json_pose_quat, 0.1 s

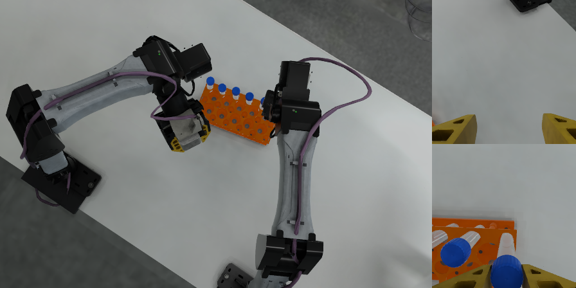R 440 -94 129, 26 6 -96, 26 -96 1, 20. L 244 38 186, -44 -65 -62, -87 49 10, 46. Camera 211 -50 971, 8 5 -100, 55 -84 0
{"right": {"position": [0.440, -0.094, 0.129], "rotation": [0.015, -0.982, -0.132, -0.136], "gripper": 0.020}, "left": {"position": [0.244, 0.038, 0.186], "rotation": [0.397, 0.472, -0.766, 0.182], "gripper": 0.046}}

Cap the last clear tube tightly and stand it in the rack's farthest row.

{"right": {"position": [0.441, -0.094, 0.125], "rotation": [0.020, -0.980, -0.132, -0.148], "gripper": 0.008}, "left": {"position": [0.244, 0.038, 0.185]}}
